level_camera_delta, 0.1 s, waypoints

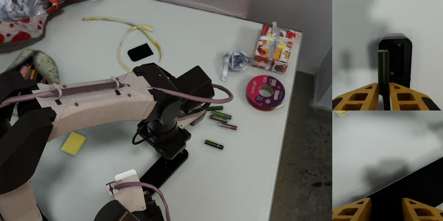R -77 814 244, -25 68 69, 93 -2 35, 31. L 0 773 352, 6 100 7, 72 0 -69, 9. Camera 841, 0 87 49, 100 0 0

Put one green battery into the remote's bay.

R503505497498500498499 L509512478493499505491
